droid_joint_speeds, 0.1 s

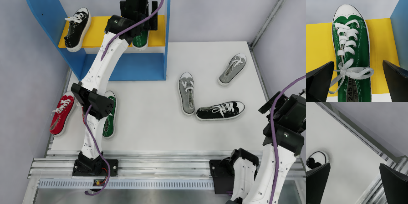R joints -32 33 41 -39 16 10, 168 -454 211, 56 -66 -51, -76 -65 0, 86. L joints -28 127 149 -49 -24 -10, 539 89 357, 92 -4 -40, -5 -100 0, 86. Camera -111 24 859, 47 3 -88, 0 -100 -3

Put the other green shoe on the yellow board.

[0.00, 0.00, 0.00, 0.00, 0.00, 0.00, 0.00, -0.14, -0.49, -0.67, -0.11, -0.20, -0.25, 0.00]
